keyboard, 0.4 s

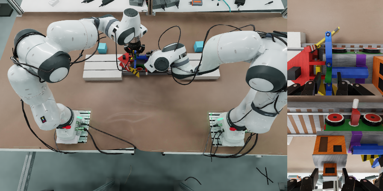R 64 939 663, -2 72 70, -100 -1 -1, 51. L -74 968 670, 0 100 0, 100 0 0, 34. Camera 1157, -2 93 36, 100 2 0

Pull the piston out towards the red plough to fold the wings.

R> x21 L> x34
